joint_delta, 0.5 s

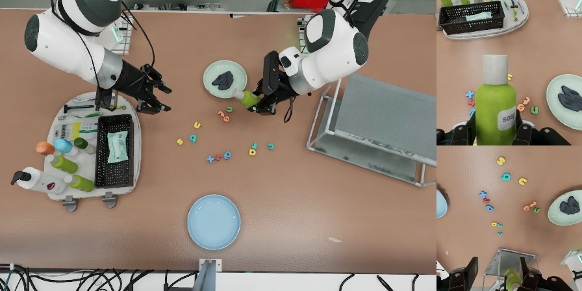R joints 14 2 14 -114 42 126 95, 502 -127 348, -2 60 -80, -100 -1 2, 56. L joints -28 2 -1 -123 -46 133 96, 471 134 277, -5 -61 -79, -100 10 -1, 47. Camera 882 21 1035, -33 0 -95, 0 100 1

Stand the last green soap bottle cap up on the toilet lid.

R527482528481580554493501 L469559456537380579500460
